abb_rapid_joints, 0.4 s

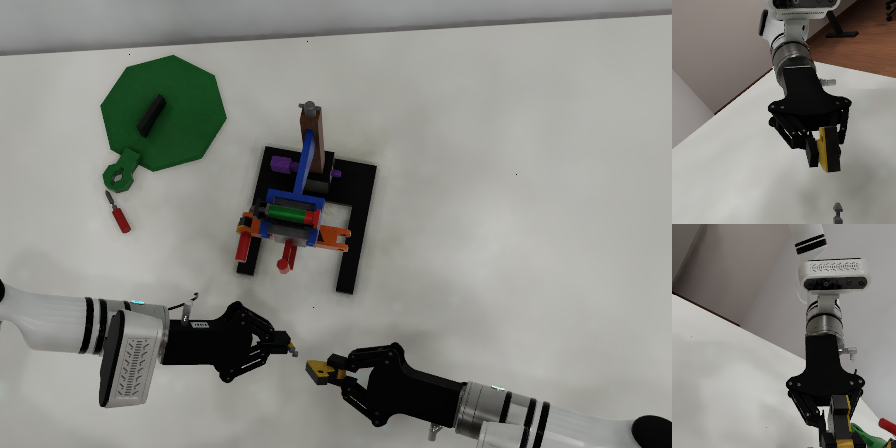R joints -14 114 -114 -66 121 62 -164, 225 -14 126, 39 90 -19, 82 -24 52, 12. L joints -32 -100 132 37 -135 -71 163, 265 47 96, -1 -89 -46, -75 31 -58, 5. Camera 111 -3 1038, 29 -3 -96, -9 -100 0
T_ROB_R: MoveAbsJ [-14.3,113.5,-113.6,-65.9,121.3,62.4,-163.9], vmax, fine, tool0;
T_ROB_R: g_MoveTo 11.9;
T_ROB_L: MoveAbsJ [-31.9,-99.5,131.8,37.2,-135.3,-71.5,163.0], vmax, fine, tool0;
T_ROB_L: g_MoveTo 5.1;

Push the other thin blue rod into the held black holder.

T_ROB_R: MoveAbsJ [-13.8,112.2,-116.2,-66.1,124.2,60.7,-165.1], vmax, fine, tool0;
T_ROB_R: g_MoveTo 0.0;
T_ROB_L: MoveAbsJ [-31.6,-102.5,131.1,32.5,-137.5,-74.7,162.1], vmax, fine, tool0;
T_ROB_L: g_MoveTo 0.0;
